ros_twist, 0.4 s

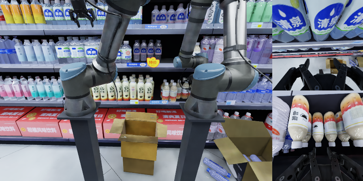R 501 -407 195, 91 1 -40, -1 100 1, 46. L 371 358 604, 45 -2 -89, -2 -100 2, 88. Camera -575 -2 561, 92 3 -40, 3 -100 0

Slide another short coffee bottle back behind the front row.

right_twist: {linear: {x: -0.002, y: -0.017, z: -0.002}, angular: {x: 0.00, y: 0.00, z: -0.01}}
right_gripper: {position: 0.047}
left_twist: {linear: {x: 0.000, y: 0.000, z: 0.000}, angular: {x: 0.00, y: 0.00, z: 0.00}}
left_gripper: {position: 0.088}
